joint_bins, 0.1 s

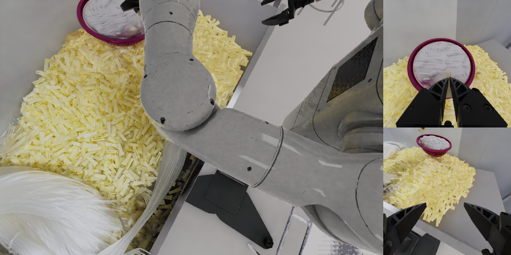R joints 5 49 -31 -122 49 8 33, 266 -405 202, 75 32 -58, 40 -92 2, 89. L joints -1 -88 0 -63 -124 36 55, 629 -100 307, 66 -15 -74, -31 -95 -9, 11. Camera 217 295 768, 14 -26 -96, -88 -48 0

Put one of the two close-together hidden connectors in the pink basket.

128 128 128 128 128 128 128 253 131 118 132 149 136 129 114 0
